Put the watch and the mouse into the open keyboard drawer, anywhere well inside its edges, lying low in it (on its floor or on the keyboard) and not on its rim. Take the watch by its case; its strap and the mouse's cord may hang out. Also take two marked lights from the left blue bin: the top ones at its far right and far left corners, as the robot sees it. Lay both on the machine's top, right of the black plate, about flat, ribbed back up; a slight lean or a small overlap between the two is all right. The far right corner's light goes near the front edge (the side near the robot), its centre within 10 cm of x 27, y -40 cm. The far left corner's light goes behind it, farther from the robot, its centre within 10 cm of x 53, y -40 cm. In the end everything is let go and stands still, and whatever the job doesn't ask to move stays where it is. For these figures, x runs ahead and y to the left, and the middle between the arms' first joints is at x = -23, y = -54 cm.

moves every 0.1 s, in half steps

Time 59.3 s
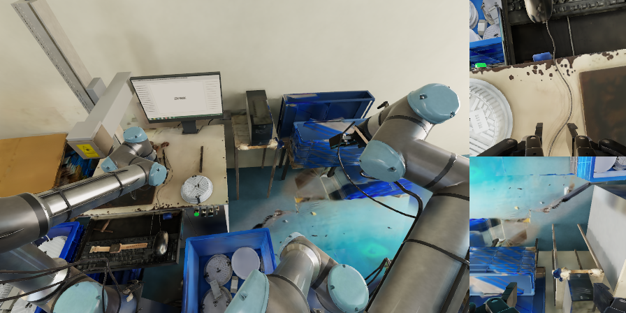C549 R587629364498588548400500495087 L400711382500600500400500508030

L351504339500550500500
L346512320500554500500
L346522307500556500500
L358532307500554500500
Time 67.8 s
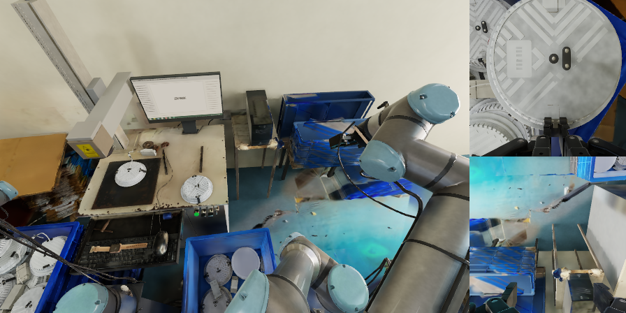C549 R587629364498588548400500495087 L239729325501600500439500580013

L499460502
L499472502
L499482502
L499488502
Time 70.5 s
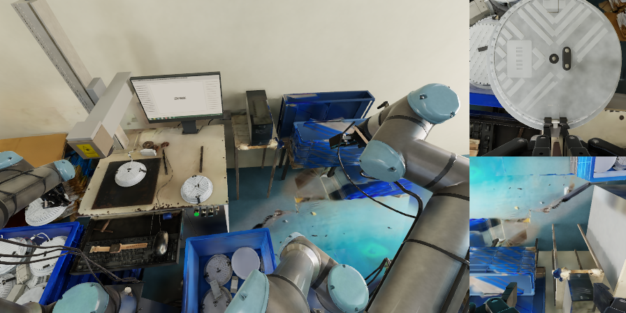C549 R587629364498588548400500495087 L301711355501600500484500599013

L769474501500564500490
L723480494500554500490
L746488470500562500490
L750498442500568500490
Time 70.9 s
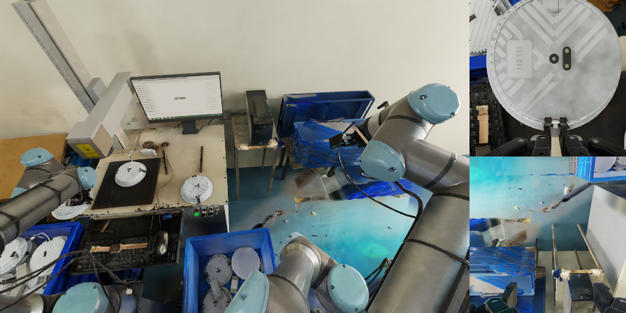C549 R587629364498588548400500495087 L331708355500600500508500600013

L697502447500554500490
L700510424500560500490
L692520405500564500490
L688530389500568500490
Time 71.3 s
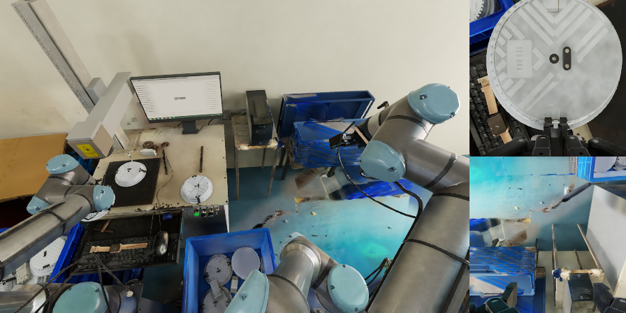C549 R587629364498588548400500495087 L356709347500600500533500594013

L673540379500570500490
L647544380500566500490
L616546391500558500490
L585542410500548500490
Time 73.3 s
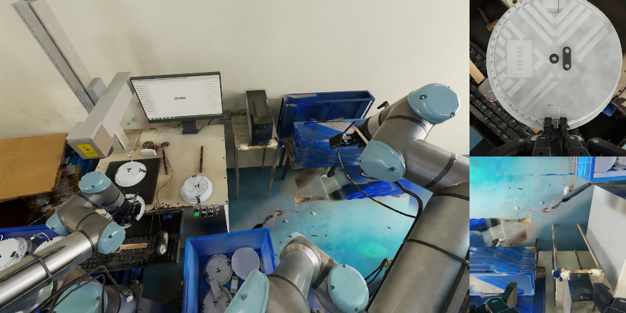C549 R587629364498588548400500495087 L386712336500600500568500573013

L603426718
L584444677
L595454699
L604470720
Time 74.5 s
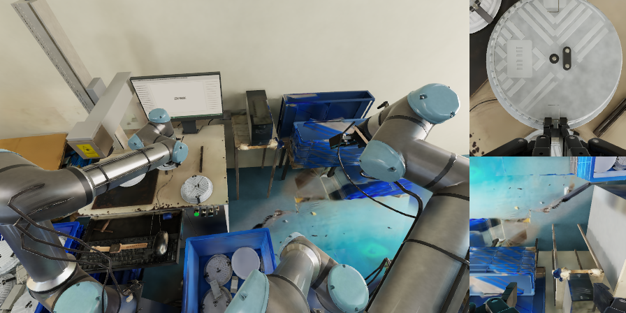C549 R587629364498588548400500495087 L421708410500600499568500574013

L586596692
L577598671
L562588640
L545570600
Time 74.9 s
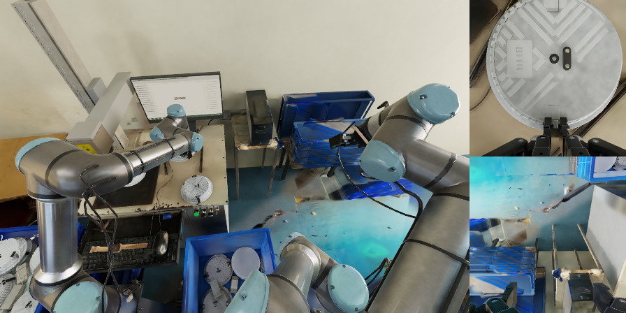C549 R587629364498588548400500495087 L431719431500600499567500574013

L529548564
L515530538
L507516520
L503508511
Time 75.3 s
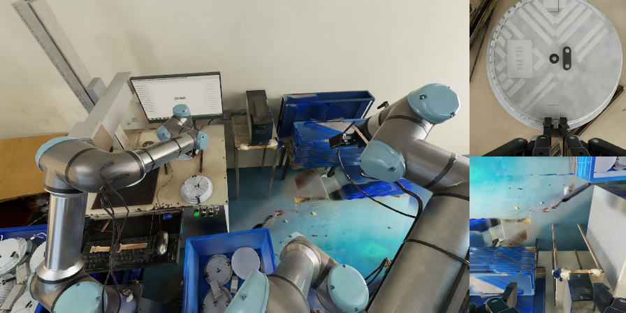C549 R587629364498588548400500495087 L433723436500600499567500574013

L500504504
L498504503
hold
hold
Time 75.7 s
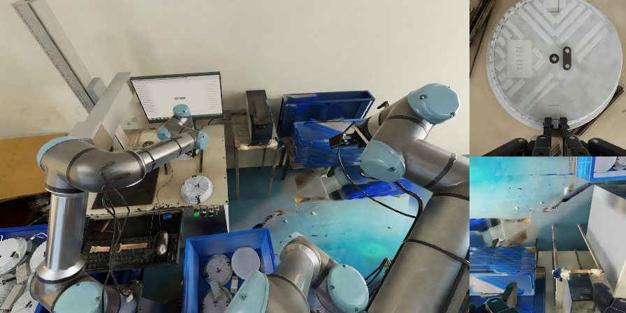C549 R587629364498588548400500495087 L433724437500600499567500574013

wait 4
L501510498
L501522498
L501534498
L501540498
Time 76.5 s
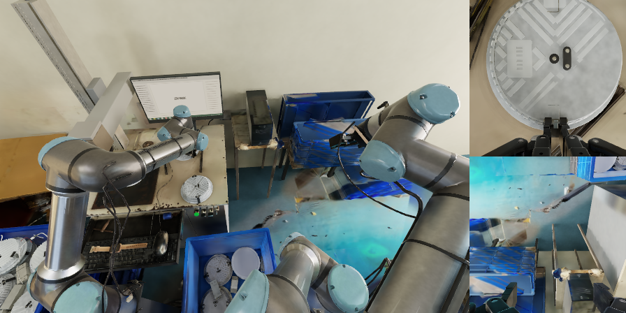C549 R587629364498588548400500495087 L433726437500600500567500574013

L501538498
L501534498
L501528498
L501522498
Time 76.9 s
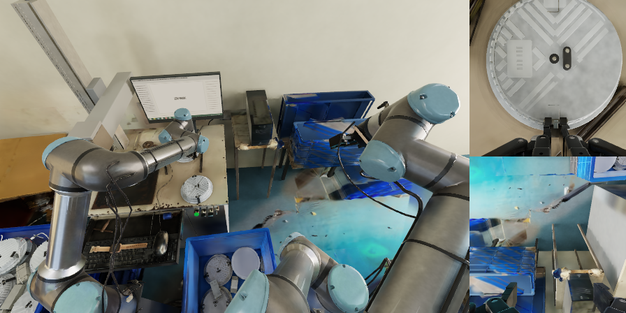C549 R587629364498588548400500495087 L433730437500600500567500574013

L501516498500498500517
L499510497500498500517
L499506497500498500517
L499504497500498500517
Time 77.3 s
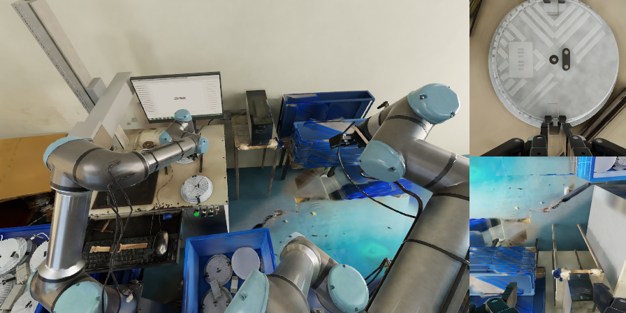C549 R587629364498588548400500495087 L433731437500600500567500574025

L499502497500500500511
hold
hold
hold
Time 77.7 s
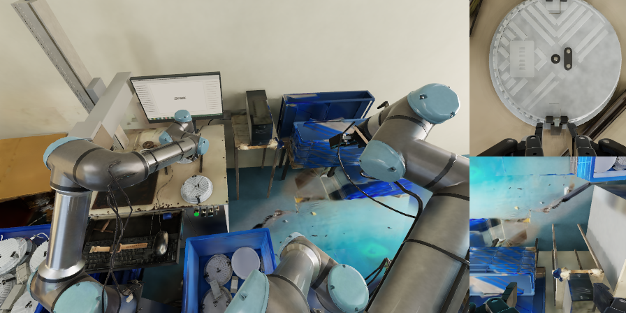C549 R587629364498588548400500495087 L433732437500600500567500575030

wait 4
L502486501
L502476501
L502464501
L502456501
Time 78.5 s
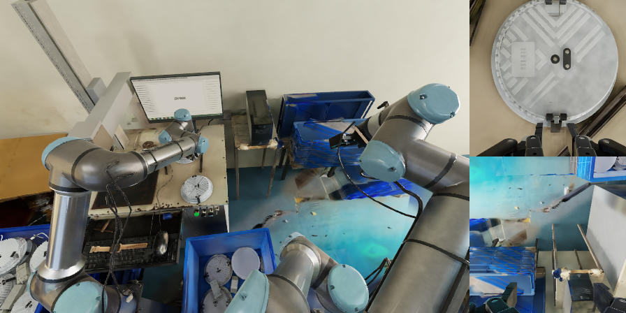C549 R587629364498588548400500495087 L433729437500600500567500574030

L500462500
L500460500500500500540
L500460500500500500540
L500456500500500500540
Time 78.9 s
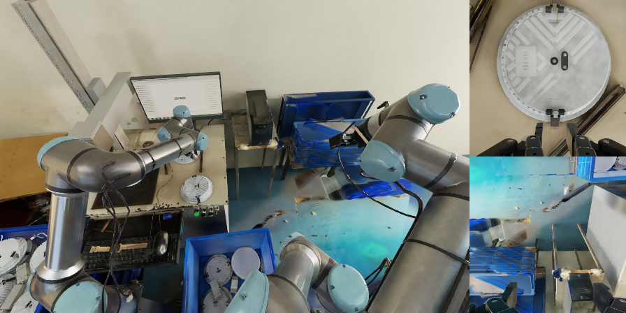C549 R587629364498588548400500495087 L433724437500600500567500574037

L500454500500500500540
L502452501500500500540
L501458503500500500529
L501456503500500500518
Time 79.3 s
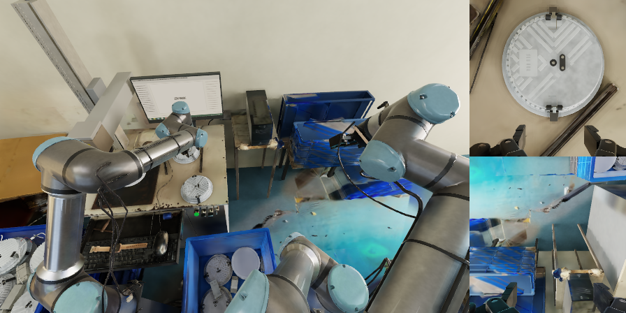C549 R587629364498588548400500495087 L433719437500600500567500574075

L499456502500498500518
L500454500500498500508
L500452500
L500450500
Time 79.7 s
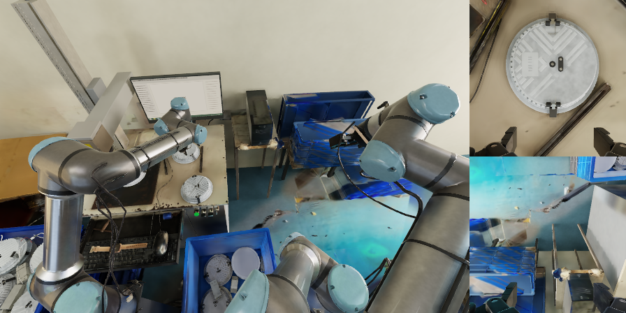C549 R587629364498588548400500495087 L433714437500600500567500574088

L500456500
L499468502
L499480502
L499490502
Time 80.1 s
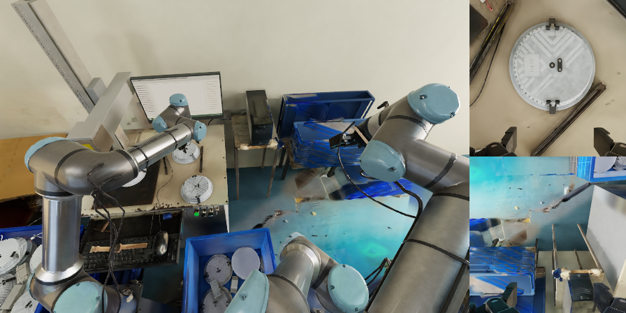C549 R587629364498588548400500495087 L433709437500600500567500574088

L499494502
hold
hold
hold
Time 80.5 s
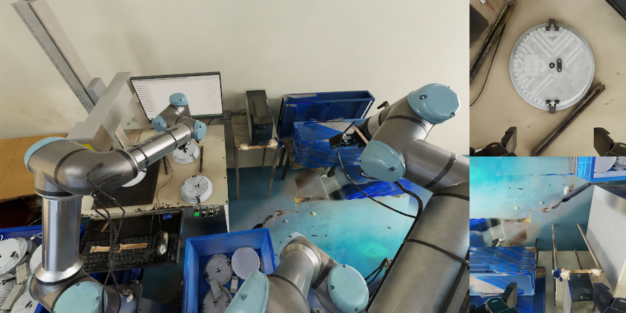C549 R587629364498588548400500495087 L433709437500600500567500575088

hold
hold
hold
hold
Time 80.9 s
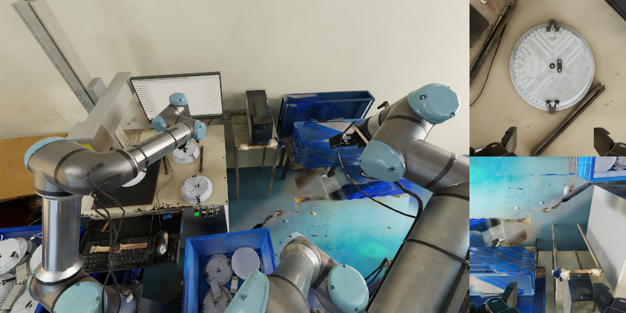C549 R587629364498588548400500495087 L433709437500600500566500575088

hold
hold
hold
hold
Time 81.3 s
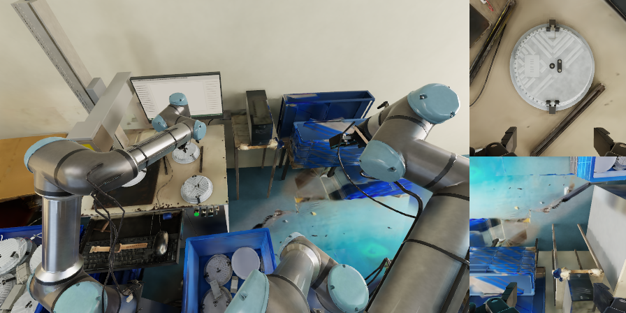C549 R587629364498588548400500495087 L433709437500600500566500575088

hold
hold
hold
hold
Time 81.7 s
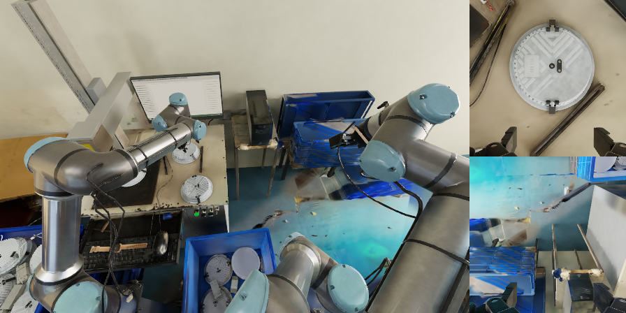C549 R587629364498588548400500495087 L433709437500600500566500575088

done
